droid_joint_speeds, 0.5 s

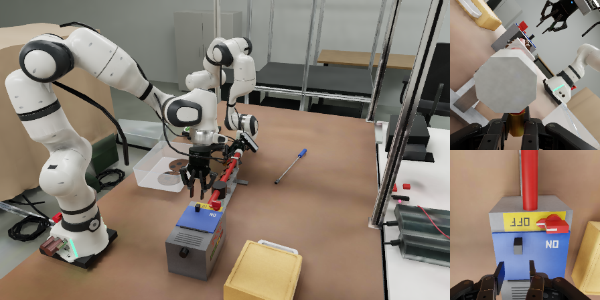R joints 27 -12 10 -143 -14 122 -48, 347 -343 217, 1 -26 -97, 100 6 0, 38. L joints -35 36 8 -144 -115 92 128, 283 120 78, -8 -99 -11, -65 -3 76, 21. Camera 767 -1175 890, -31 83 -47, 94 35 0

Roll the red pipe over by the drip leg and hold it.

[0.00, 0.00, 0.00, 0.00, 0.00, 0.00, 0.00, 0.58, 0.07, -0.05, -0.06, -0.05, 0.09, -0.07, -0.68, 1.00]
